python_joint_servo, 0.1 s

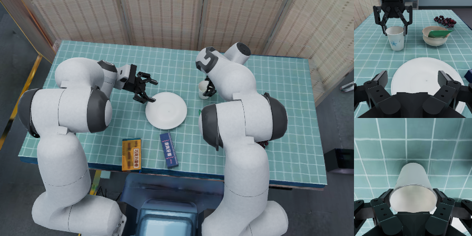R joints 18 34 -15 -107 41 134 20, 627 -148 71, 0 35 -94, -100 1 0, 65. L joints -4 29 7 -117 -72 110 99, 558 91 119, 0 -86 -50, -100 0 0, 85. Camera -28 -44 1160, 40 2 -91, 7 -100 1
right.servo_j([0.308, 0.589, -0.256, -1.874, 0.720, 2.346, 0.350])
right.gripper.move(0.065)
left.servo_j([-0.065, 0.508, 0.125, -2.045, -1.263, 1.926, 1.724])
left.gripper.move(0.085)

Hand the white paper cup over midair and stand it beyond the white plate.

right.servo_j([0.309, 0.585, -0.255, -1.883, 0.721, 2.349, 0.348])
right.gripper.move(0.025)
